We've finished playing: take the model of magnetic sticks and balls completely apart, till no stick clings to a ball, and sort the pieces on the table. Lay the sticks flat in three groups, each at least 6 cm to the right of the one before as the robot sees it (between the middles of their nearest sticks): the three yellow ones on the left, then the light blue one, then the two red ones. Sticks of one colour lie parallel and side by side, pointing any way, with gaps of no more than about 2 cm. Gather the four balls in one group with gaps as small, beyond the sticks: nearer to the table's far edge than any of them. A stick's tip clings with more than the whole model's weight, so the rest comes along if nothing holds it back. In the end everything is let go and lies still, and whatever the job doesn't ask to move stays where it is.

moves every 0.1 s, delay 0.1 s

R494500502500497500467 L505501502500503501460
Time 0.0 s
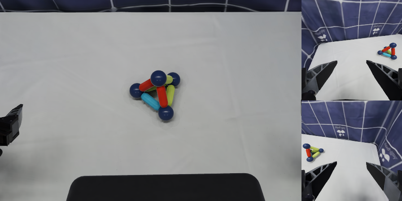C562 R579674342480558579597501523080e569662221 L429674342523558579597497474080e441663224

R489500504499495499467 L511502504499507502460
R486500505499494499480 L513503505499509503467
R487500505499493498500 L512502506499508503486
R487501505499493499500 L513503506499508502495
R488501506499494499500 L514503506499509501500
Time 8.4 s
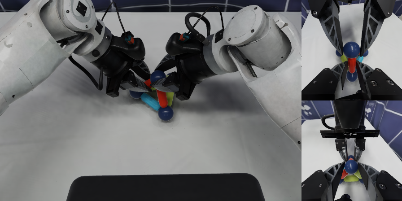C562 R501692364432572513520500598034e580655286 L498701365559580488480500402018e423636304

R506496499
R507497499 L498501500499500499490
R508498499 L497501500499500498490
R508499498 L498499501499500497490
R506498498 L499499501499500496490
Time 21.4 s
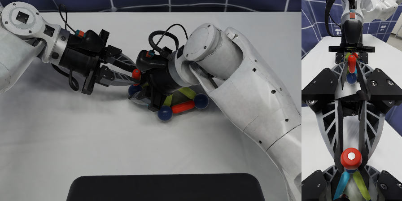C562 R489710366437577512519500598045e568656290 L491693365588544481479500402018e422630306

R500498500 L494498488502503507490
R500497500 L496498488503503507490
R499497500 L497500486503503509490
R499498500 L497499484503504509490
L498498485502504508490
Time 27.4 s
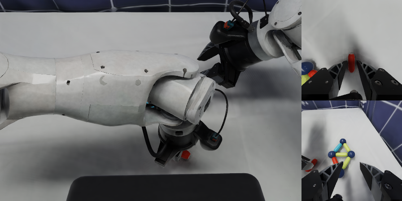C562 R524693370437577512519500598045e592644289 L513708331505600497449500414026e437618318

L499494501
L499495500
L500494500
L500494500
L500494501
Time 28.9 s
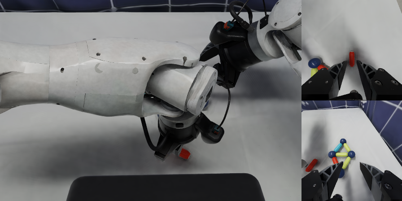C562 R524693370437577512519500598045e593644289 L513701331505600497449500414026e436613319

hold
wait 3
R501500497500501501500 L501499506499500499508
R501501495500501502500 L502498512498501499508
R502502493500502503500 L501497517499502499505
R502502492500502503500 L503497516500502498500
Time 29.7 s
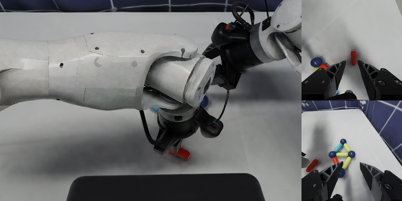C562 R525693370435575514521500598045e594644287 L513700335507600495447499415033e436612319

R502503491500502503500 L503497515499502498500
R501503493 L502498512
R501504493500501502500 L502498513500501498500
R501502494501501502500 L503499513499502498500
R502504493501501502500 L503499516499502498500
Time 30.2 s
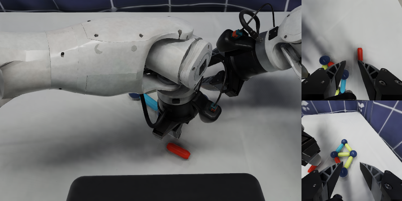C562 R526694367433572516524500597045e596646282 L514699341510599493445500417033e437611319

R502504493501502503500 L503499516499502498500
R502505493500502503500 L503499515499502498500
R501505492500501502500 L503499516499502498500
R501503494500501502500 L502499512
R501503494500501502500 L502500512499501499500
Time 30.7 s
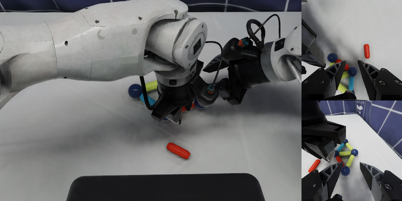C562 R527695364430569519526500596045e597647278 L515698348513599491442500419033e440611320

R501504494501502502500 L503501513498502499500
R501505493501502503500 L503502516499502498500
R501506492500501503500 L503503515499502498500
R501506493500502502500 L503503513
R501504494500502502500 L503502511498501499500
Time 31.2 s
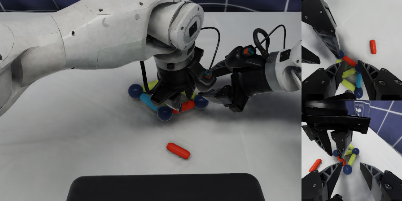C562 R528697362428565523530500595045e598649273 L516699356515598488439500421033e444611320

R501504494500501502500 L503502510498502498500
R500503496 L501503506
R500503497500500501500 L501503505
R500502497501501502500 L502504506499501499500
R501503497 L502504507
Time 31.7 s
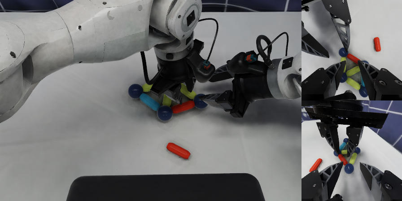C562 R528698361426563525532500595045e599649271 L516699360517598487437500422033e447612321

R500504495500501501500 L502504506499501499500
R500503497 L502504505
R500503497500500502500 L501504505
R500502498 L501503504499501499500
R500503497500501501500 L502503503
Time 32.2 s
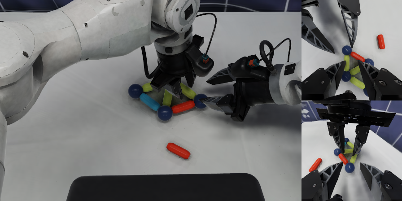C562 R528700360425561526532500595045e599650269 L517700363518597486436501423033e450613321

R500502497 L502503504
R499502497500501501500 L502503503499501500500
R500501498 L501503504
R499501497500500501500 L501503504499501499500
R499501498501500502500 L501503503
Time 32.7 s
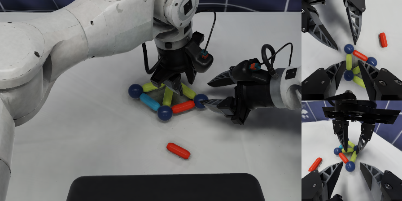C562 R529701359425560527534500594045e599650267 L517701365519597484435500424033e453614321

R500502498 L501503503
R501504497 L502503503499501499500
R500503498500501501500 L502503504
R501502499 L501503502
R500501498 L501502500
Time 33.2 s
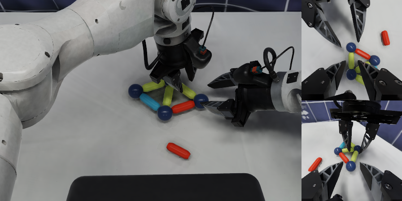C562 R529701359424559528535500594045e599651266 L517702367520597484434500425033e455615320

L501502499e504497500
L501502499
hold
hold
hold
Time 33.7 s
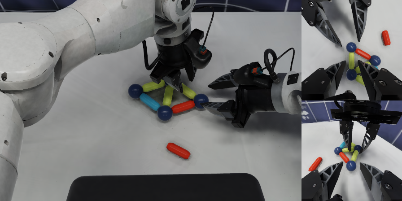C562 R529701358424559528535500594045e599651266 L517702367520597483434500425033e456614320

hold
hold
hold
hold
hold
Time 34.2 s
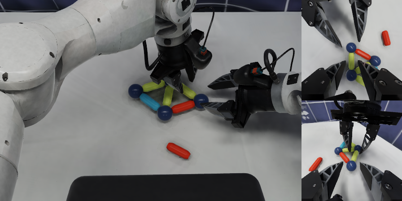C562 R529701358424559528535500594045e599651266 L517702367520597483434500425033e456615320

R497505501 L501505500
R495511502 L501510499
R493514503 L501514498499499500500
R493513504 L500514498
R494511504 L501513498500498500500
R495510503 L500512498
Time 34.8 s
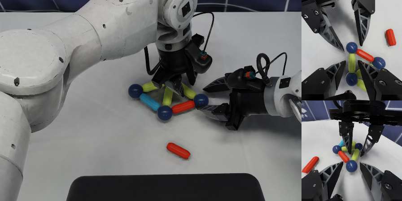C562 R526707359424559528535500594045e596653267 L518707367521596484436501424033e458617320

R496508503 L500509499
R497504502500500500477 L500505499500500501475
R499501501500500500477 L500502499500500501475
R500500501500500500487 L499501499500500500486
R500501501500500500488 L499501499500500500490
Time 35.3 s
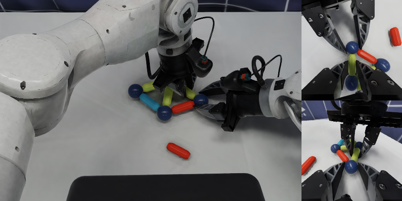C562 R525709360424559528535500594034e595654268 L518709367520597484436501423019e459618319

R500501501500500500488 L499501499499500500490
R500500501500500500488 L499500499499500500490
L502500502500491500490
L504500505500483500490
L505500506500481500490
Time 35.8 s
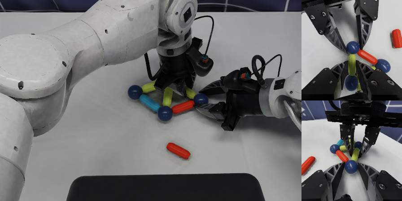C562 R525709360424559528535500594034e595654268 L519710368521597486446500416019e458618319

L505500506500482499490
L503500503500489499490
L501500503499490500490
L502500505499487500490
L502500505500487499490
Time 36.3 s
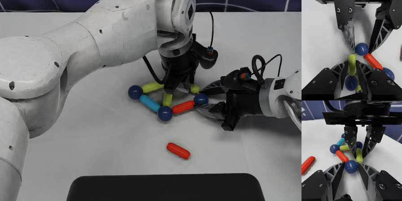C562 R525709360424559528535500594034e595654268 L520710370524597492471500404019e456620319

L502500504500488499490
L501500504500488500490
L502500505500488500490
L501500503500493499490
L501500503500492499490
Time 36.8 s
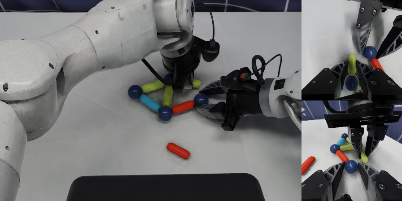C562 R525709360424559528535500594034e595654268 L521710372526597497488500401019e455621319

L500500504500488500490
L501500504499487500490
L501500502499493499490
L500500503500492499490e497507497
L500500505500488500490
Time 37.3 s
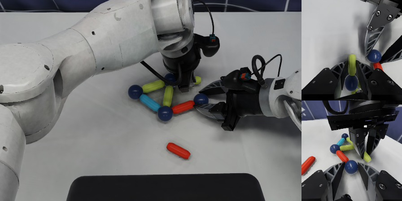C562 R525709360424559528535500594034e595654268 L521710374525597502506500400019e454622318

L501500505500487499490
L501500502500493499490
hold
hold
hold
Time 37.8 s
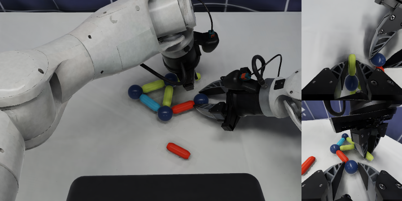C562 R525709360424559528535500594034e595654268 L521710376525597505517500401019e453625317

hold
R500500500500500500514 L500500500500499500514
R500500500500500500511 L500500500500500500511
R500500500500500500508 L500499500500500500507
hold
R501498500 L498493501
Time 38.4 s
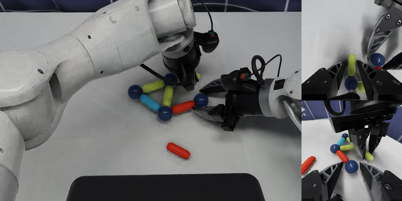C562 R525709360424559528535500594045e595654268 L521710375525597505518500402029e453624317

R501496499 L497487501
R502495499 L497483501
R503496499 L497483500500501499500
R503496500 L498485500
R503493499500501499500 L494489500500503498519
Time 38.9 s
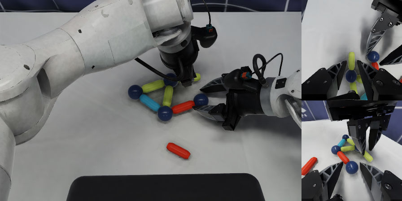C562 R525707360424558528535500594045e596653267 L519703375526597504517500401029e448622318

R504488498 L490491498501506496519
R506486498 L486493498501507496511
R507487498 L486493497501507496500
R504492498 L491495499501504497500
R497496499499503498488 L491497499500504498500
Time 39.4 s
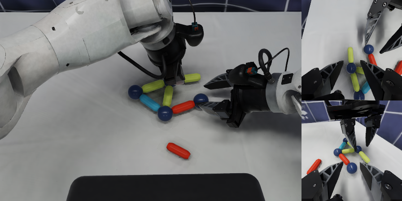C562 R527701359424559529535500594045e598652266 L513700374533595502507500400047e439620317

R490497499498505496488 L491497497500506497500e488493500
R485495499499504496493 L486497498500506497500
R484495499499504497500 L485497499501506497500
R486496500499504497500 L487497498501505497500
R485498500499504497500 L488499497500505497500
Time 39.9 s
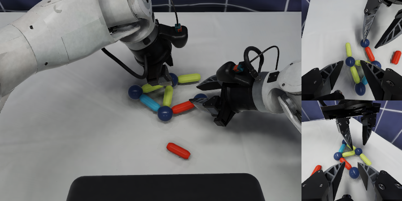C562 R521700358431565533543500590033e596653266 L508699372538592499497500400047e433619316

R484498500498504497500 L488499497499506497500
R483497500498504498500 L487500498500506497500
R484496502499504498500 L485500499500505497500
R484497502499504497500 L486500497500505497500
R489497502 L492500498500503498500
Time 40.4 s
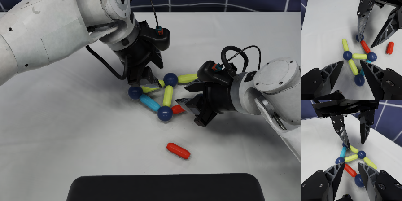C562 R514699358438570535550501587033e592656267 L501699370544590494486500401047e427618314

R488498501500502499500 L492501497499504498500
R489501501499504497500 L491502496499505497500
R485500500499504498500 L486504499499504498500
R486498502499503498500 L488503498499504498500
R487499501499503498500 L490502498500504498500
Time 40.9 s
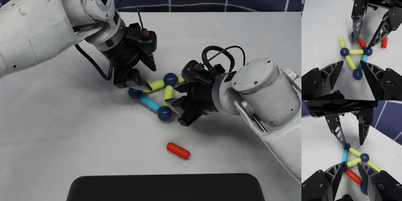C562 R509700358443574537555501584033e587658268 L498699369547587490478500402047e425618313

R488498502500503498500 L490503498499503498500
R491499501 L492503499499502499500
R492500502499502499500 L493503499499502499500
R494501502499503499500 L494502499500503498500
R493501502499502499500 L493503499
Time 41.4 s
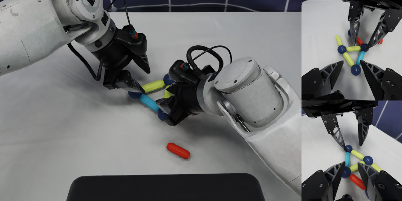C562 R505700358447576538558500581033e583660270 L494700368550586486473500404047e423619313

R494502501 L493503499499501499500
R495502501500502499500 L495502498499502499500
R496502501499502498500 L496502499499502499500
R495502500 L496502499
R495501502500502499500 L496502499500502499500
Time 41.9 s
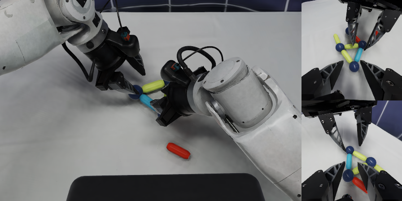C562 R502701358449577538560501580033e580661271 L492701367551585484470500404047e423619312

R496502502 L496502499
R494502500499502499500 L495503499499501499500e500506498
R496503500e519484519 L495503499499502499500e501506498
R498502501499502498500e522481522 L496502499
R506500507500502496500 L497501500500502499500
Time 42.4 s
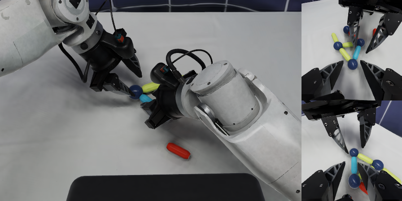C562 R498702356451578538562502578033e581660274 L490702367552584482467500406047e423621311

R502499506500502497500 L496501499
R501500504 L497501500499501499500
R503500503
R503501503
R502501501 L502500500
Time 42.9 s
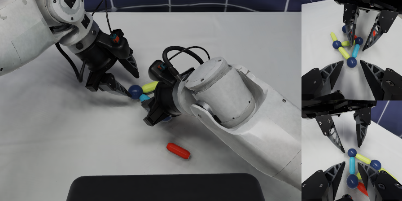C562 R498702358453579538563500577033e584656279 L488702366553583480465500406047e423621311

R502500501
hold
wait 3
R499506502 L501506499
R498511503 L503512498
R497515503500499500500 L503515498
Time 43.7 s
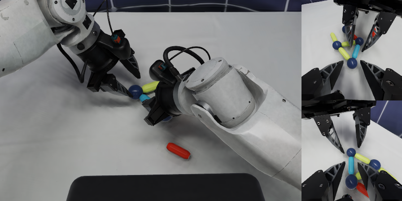C562 R498704358453580539564500577033e584656280 L489704366553582480465500406047e424622312

R496513503e502495507 L502514498
R497512503e502494508 L501512499
R500509505 L501511499
R500505503500499500475 L500507499500500501475
R499502501500499500475 L500503499500500501475
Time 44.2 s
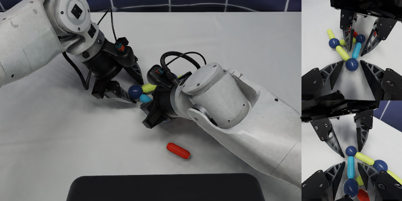C562 R497710359452579538563501578022e584655282 L491709366553582480465500406037e426624312

R500500501500500500486 L500501500501500500486
R500500501500500500490 L500501500501500500489
R500500501500500500490 L499501500500500500489
R500500500500500500490 L499501499500500501489
R498500498501492500490
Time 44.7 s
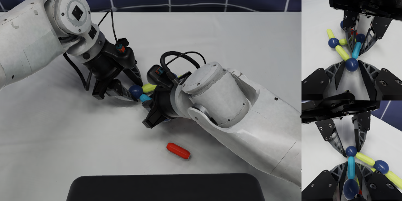C562 R497710359452579537561500579018e585652284 L491709366553583481465500406034e426625312

R496500495500483500490
R496499493500480500490
R501498499502482499490
R503498502501489499490
R503498502501490499490
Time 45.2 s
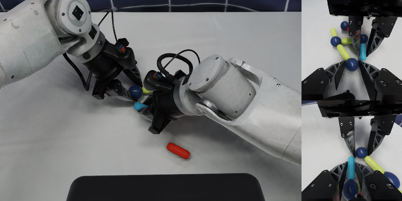C562 R495710356443579522537501593018e588646290 L491709366553583481465500406034e426624312

R500499498501487499490
R501499498500488499490
R502498499500489499490
R501499498501488500490
R500499498501487500490
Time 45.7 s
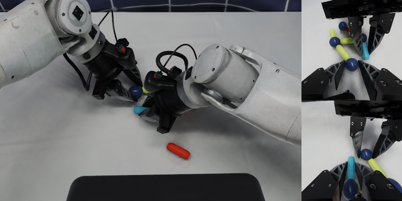C562 R494710353439579509515500599018e588641295 L491709366553583481465500406034e426624312

R501499497500487499490
R500499497500487499490
R500499498501487500490
R500499497501487500490
R500499497500487500490
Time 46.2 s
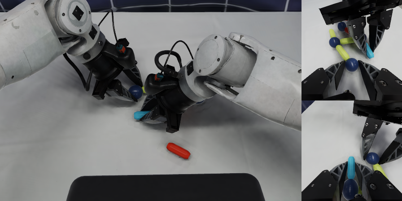C562 R495710351439579495491500600018e586637300 L491709366553583481465500406034e426624312

R500499497500487500490
R500499499501493500490
hold
hold
hold
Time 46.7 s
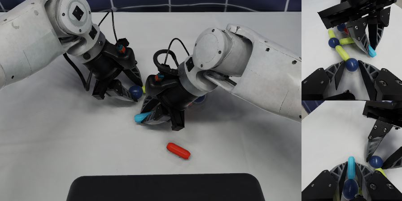C562 R495710350440579488481500598018e584636302 L491709366553583481465500406034e426624312

R500500500500500500514 L499500500500500500514
R500500500500500500511 L499500500500500500511
R500500500500500500508 L500500500500500500507
hold
hold
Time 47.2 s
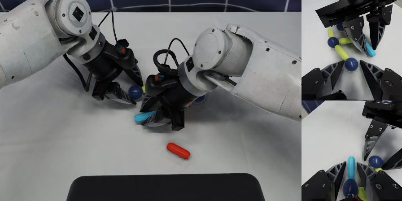C562 R495710350440579488481500598028e585635302 L490709365552583481465500406044e426624311

hold
R501494500 L499493501
R502488500 L498488502
R503489501 L498488503
R504489501 L499488503
R504487500 L498486502
R504484501 L497484504
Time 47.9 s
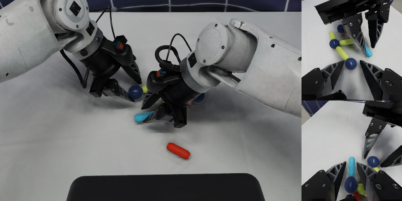C562 R496704350440579488480500598028e587634302 L489705365552583480465500406044e424622311

R504484502 L497484504
R503489502 L499489503
R501495501 L500494502
L500497501
L500498501
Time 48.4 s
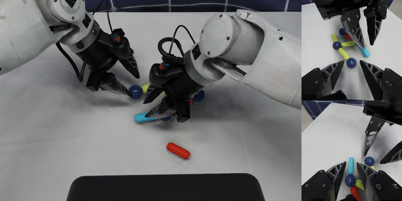C562 R497700351440579488480499598028e588632302 L488701366552583480465500406044e422621311

L500498501
L500498502
L500499502
hold
hold
hold
